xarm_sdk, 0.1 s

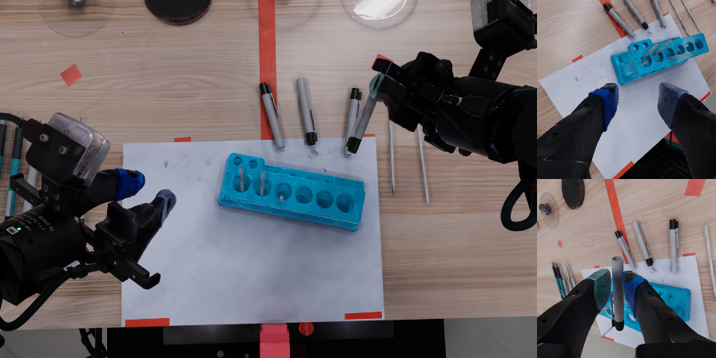R 312 -107 147, 42 48 -77, -25 -75 -61, 9. L 221 106 160, 42 -60 -68, -53 -77 35, 30. Camera 157 8 698, 13 -1 -99, -3 -100 0
right.set_servo_cartesian([311.9, -106.5, 147.1, -141.7, -11.3, -27.1])
right.set_gripper_position(81)
left.set_servo_cartesian([221.4, 105.9, 160.4, 152.6, -39.9, -16.2])
left.set_gripper_position(268)

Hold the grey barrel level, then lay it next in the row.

right.set_servo_cartesian([307.4, -82.3, 156.9, -135.7, -10.3, -33.2])
right.set_gripper_position(0)
left.set_servo_cartesian([221.5, 87.4, 177.1, 148.7, -39.6, -19.5])
left.set_gripper_position(270)
